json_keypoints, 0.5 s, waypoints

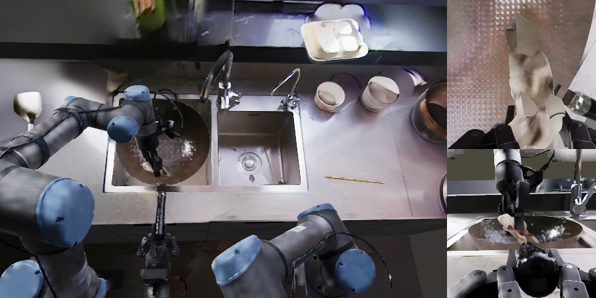R 158 117 259, 100 -1 0, -1 -100 0, 36. L 362 144 239, -52 -10 -85, -71 -49 50, 42. Camera 0 0 1396, 36 -9 -93, -4 -100 8
{"right": {"points": [38.1, 117.4, 258.6, 158.3, 144.9, 259.1, 158.0, 88.4, 259.2]}, "left": {"points": [424.5, 155.0, 340.7, 339.6, 128.3, 254.5, 383.7, 158.8, 223.8]}}

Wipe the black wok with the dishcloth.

{"right": {"points": [38.2, 117.3, 258.6, 158.2, 126.6, 259.2, 158.1, 106.6, 259.1]}, "left": {"points": [429.4, 141.0, 345.9, 344.9, 157.5, 261.7, 358.8, 172.5, 253.5]}}
